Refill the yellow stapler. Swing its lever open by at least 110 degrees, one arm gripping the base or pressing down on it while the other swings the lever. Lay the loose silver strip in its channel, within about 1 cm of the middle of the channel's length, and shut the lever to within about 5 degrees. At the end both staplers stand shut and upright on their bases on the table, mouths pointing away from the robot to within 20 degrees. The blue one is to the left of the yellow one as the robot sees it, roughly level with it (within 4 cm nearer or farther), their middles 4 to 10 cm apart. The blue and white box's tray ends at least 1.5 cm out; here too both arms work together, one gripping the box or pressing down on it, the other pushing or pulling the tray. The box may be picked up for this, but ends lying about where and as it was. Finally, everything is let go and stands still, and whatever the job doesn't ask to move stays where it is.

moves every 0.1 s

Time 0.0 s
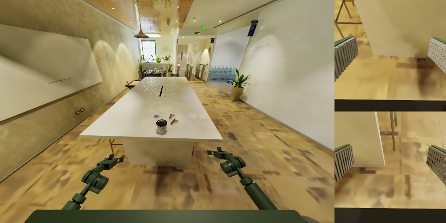C532 R609692392501570571600501498087e615640255 L393698379497566575600501503085e392643237 E500532

R499499496 L503497495499501499500
R498498492499501500500 L506495489498501498500
R495495484497502501500e514499494 L512490476496502496500
R493492477496502502500e519498492 L517485466494504495500
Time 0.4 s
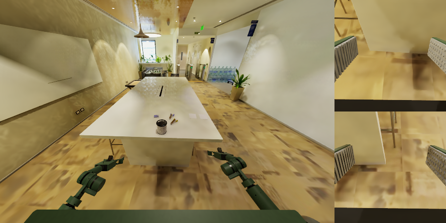C532 R608690387502573569600502495086e617641253 L397695371502570572600497500085e389642234 E500532

R493490467495503501500 L524479457491505493500
R490488460494504502500 L529475450490506491500
R484483457492505502500e501501491 L535470454489507490500
R482480456491506503500e498500498 L539467459488507490500
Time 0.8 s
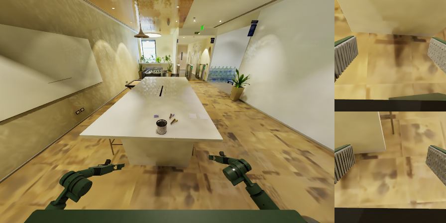C532 R603684369504580560599504488086e616641250 L411683350519579558598482493085e384641232 E500532

R478474463490506503500 L544462469488507489500
R473470470488508504500 L547461477488507488500
R468463480487509505500 L550457483488508488489
R466460490486509505500 L550458486488508489489
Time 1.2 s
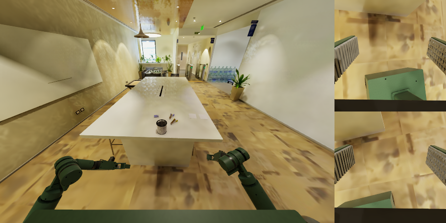C532 R592671356507591541596505473086e604638264 L432667339539584538592463487079e385640249 E500532

R464459496486510505490 L550457487488507488483
R463458499486510505490 L551457486488508488492
R466460499487509505485 L549458486488508489488
R468462499487508504494 L550457485488507488491
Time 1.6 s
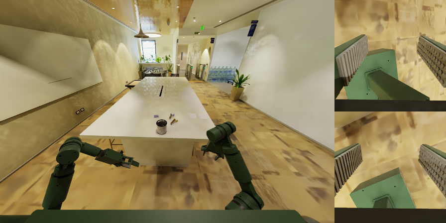C532 R578654353505598519591503458071e587623287 L454649332557580515582444486061e395635271 E500532

R472468499489507504492 L546461486489506489487
R476473499491506503494 L540466488490506491494
R483480499493505502494 L530474491493505493493
R488485499495503502500 L522481493495503494500
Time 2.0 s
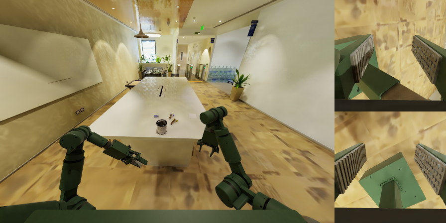C532 R569644352502600505587501450063e579611298 L470636327568573500573433488050e405630281 E500532

R491489499496502502500 L517486494495502496495
R493492500497502501500 L513489496496502497500e514494506
R496496500 L508494498
R499499500 L503498500
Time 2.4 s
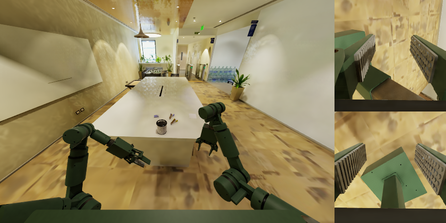C532 R566641352501600502585500448063e577606300 L475632326571571495570429490046e409628284 E500532

hold
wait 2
R499493499e500493500 L500493500e500493500
R499486499e500486500 L500486500e500486500
R500484501e500482498 L500484500e499482497
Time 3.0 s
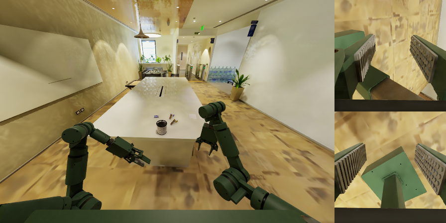C532 R566639352501600501585500448063e577605301 L475630326571571495570429490046e410627284 E500532

R500482500e500480498 L500482499e499480497
R500481500e500481499 L500482500e500481499
R500483501e501481498 L500483501e500480496
R500482500e501480498 L500482500e500479496
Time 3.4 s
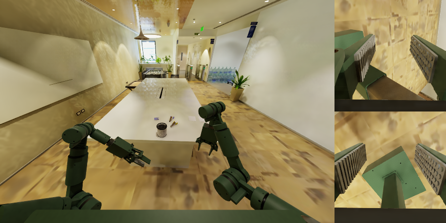C532 R563642351501600501585500447063e574608299 L472633325571571495570429490046e406630284 E500532

R500482500e501481499 L500482499e500481498
R500485500e500485500 L500485499e500485499
R500493500e501492498 L500494501e499491497
R501497499e501496499 L500497500e499495498
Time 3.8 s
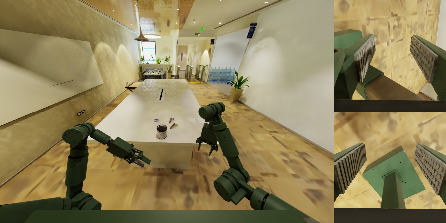C531 R563643352501600501585500447063e573608300 L471634326571571494570429489046e406630285 E500532

R500500500e500499499 Le500499499
Re500499500 Le500499499
Re500499500 Le500499499
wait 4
B505502500
B510503500
B514505500
B517506500
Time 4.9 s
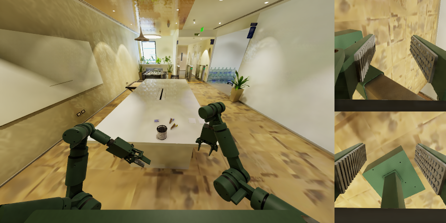C531 R563643352501600501585500447063e573609300 L471634327571571494570429489046e405630286 E500532

B518507500
B518507500
B518508500
B518508500
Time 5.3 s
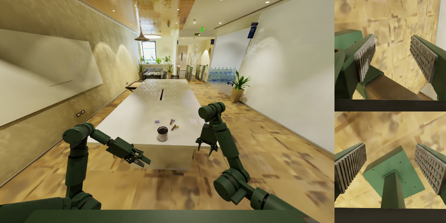C532 R563643350501600501585500447063e574609298 L471634324571571495570429489046e406630282 E500532

B518508500
B518507500
B518507500
B518507500
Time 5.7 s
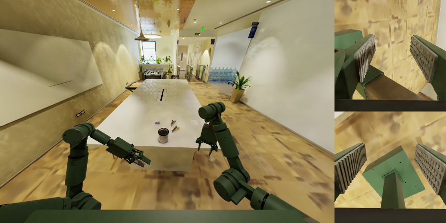C532 R559643347501600501585500447063e569609294 L467635322571571494570429489046e401631281 E500532

B518507500
B518507500
B518507500
B518507500
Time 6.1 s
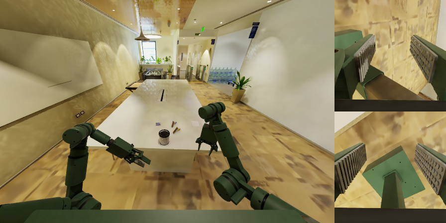C531 R562641350501600501585500447063e572607298 L470632325571571494570429489046e404628283 E500532

B518507500
B518507500
B518507500
B518507500
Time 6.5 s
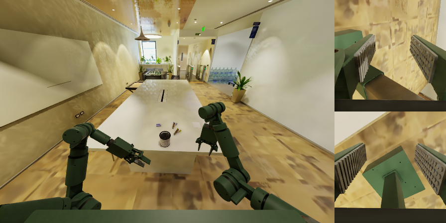C531 R565643346501600501585500447063e575608294 L473634320571571495570429489046e407630278 E500532

B518508500
B518508500
B518508500
B518507500
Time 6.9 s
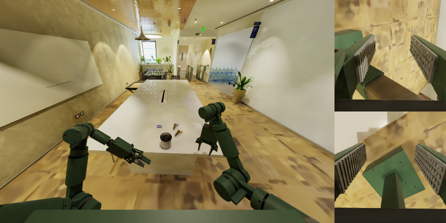C532 R562645349501600501585500447063e572610296 L470636323571571494570429489046e404632282 E500532

B518507500
B518507500
B518507500
B518507500
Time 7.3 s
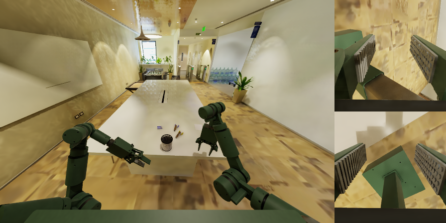C532 R563645353501600501585500447063e573610301 L471636328571571494570429489046e405632287 E500532

B518507500
B518507500
B518507500
B518507500
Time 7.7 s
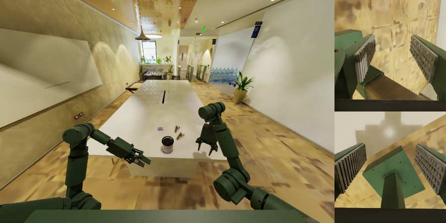C532 R564644351501600501585500448063e575609299 L472635325571571495570429490046e407631283 E500532

B518508500
B518508500
B518508500
B518507500
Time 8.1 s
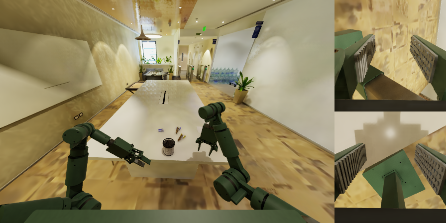C531 R562644352501600501585500447063e572610300 L470635326571571494570429489046e404631285 E500532

B518507500
B518507500
B518507500
B518507500
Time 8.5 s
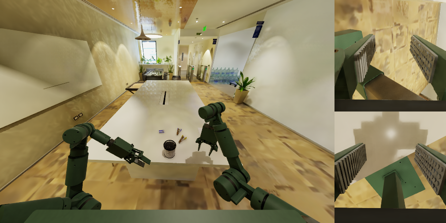C532 R564645352501600501585500447063e574610300 L472636327571571494570429489046e406632286 E500532

B518507500
B518507500
B518507500
B518507500
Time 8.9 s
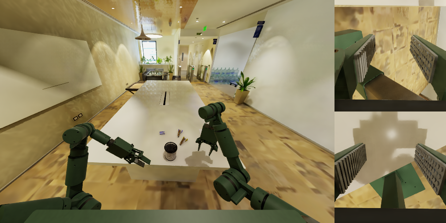C531 R564642352501600501585500448063e575608300 L472633326571571495570429490046e407629284 E500532

B518508500
B518508500
B518508500
B518507500
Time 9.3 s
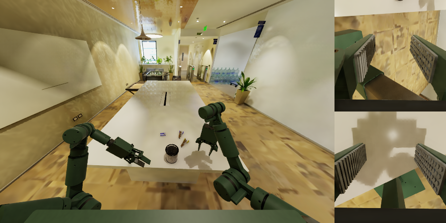C531 R564644352501600501585500447063e574610300 L472635327571571494570429489046e406631286 E500532

B518507500
B518507500
B518507500
B518507500
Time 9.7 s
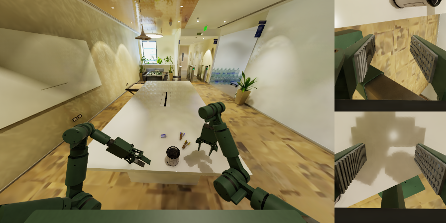C531 R560638352501600501584500446063e570604300 L468629328571571494570429489046e402626287 E500532

B518507500
B518507500
B518507500
B518507500
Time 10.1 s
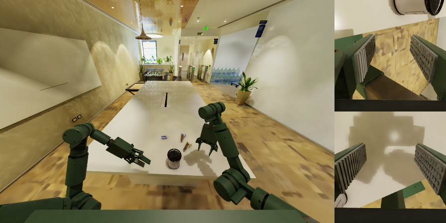C532 R564647349501600501585500447063e574613296 L472638324571571494570429489046e407635283 E500532

B518508500
B518508500
B518508500
B518507500
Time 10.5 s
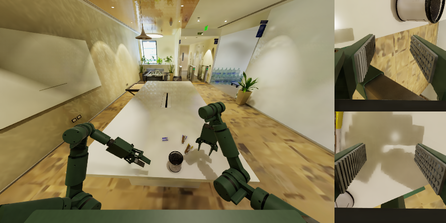C532 R563645348501600501585500447063e573611296 L471636323571571495570429489046e406632281 E500532

B518507500
B518507500
B518507500
B518507500
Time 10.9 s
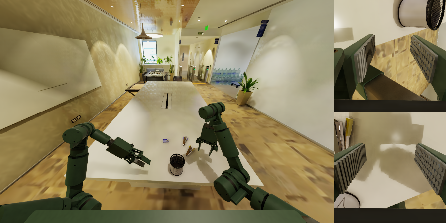C531 R564643351501600501585500447063e574608299 L472634326571571495570429489046e406630284 E500532

B518507500
B518507500
B518507500
B518507500
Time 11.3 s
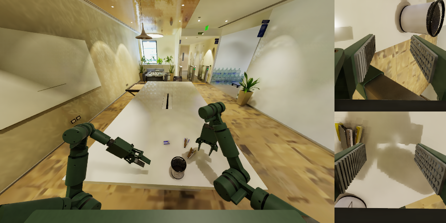C531 R562646350501600501585500447063e572612298 L470637325571571494570429489046e404633284 E500532

B518508500
B518508500
B518508500
B518507500
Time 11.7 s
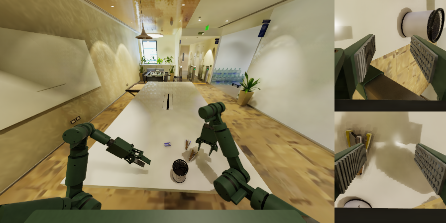C532 R563644351501600501585500447063e573609299 L471635326571571494570429489046e405631285 E500532

B518507500
B518507500
B518507500
B518507500
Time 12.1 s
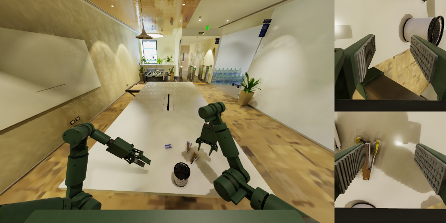C531 R564645349501600501584500446063e574611297 L472636324571571494570429489046e406633283 E500532

B518507500
B518507500
B518507500
B518507500
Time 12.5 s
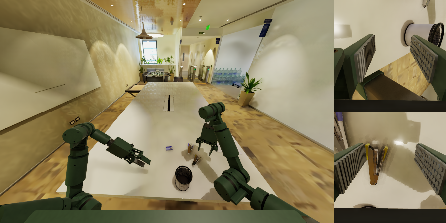C532 R560645350501600501585500448063e571610298 L469636323571571495570429490046e404632282 E500532

B518508500
B518508500
B518508500
B518507500
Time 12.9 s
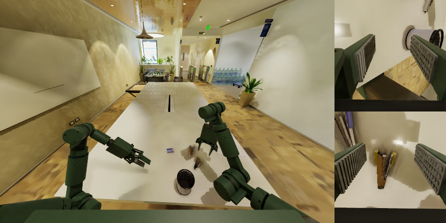C531 R563647349501600501585500448063e574612297 L472638323571571495570429490046e406634281 E500532

B518507500
B518507500
B518507500
B518507500
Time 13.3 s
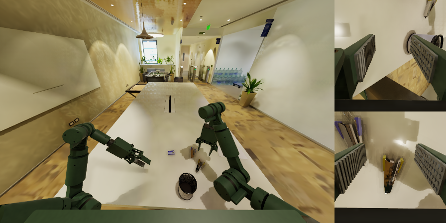C532 R561645350501600501584500446063e571610298 L469636325571571494570429489046e403632284 E500532

B518507500
B518507500
B518507500
B518507500
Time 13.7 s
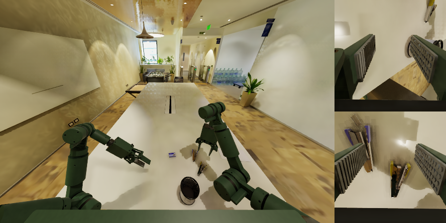C532 R563643350501600501584500446063e573609297 L471634325571571493570429488046e405630285 E500532

B518507500
B518508500
B518508500
B518508500
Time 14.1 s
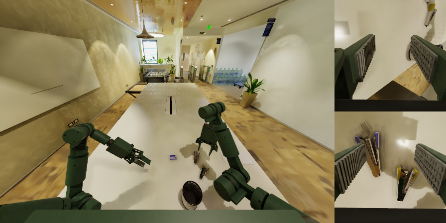C531 R561643354501600501585500447063e571609302 L469634328571571495570429489046e403631287 E500532

B518507500
B518507500
B518507500
B518507500
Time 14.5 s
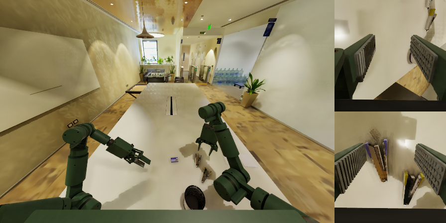C532 R563646350501600501585500447063e573611298 L471637325571571494570429489046e405633284 E500532

B513506500
B508504500
hold
hold
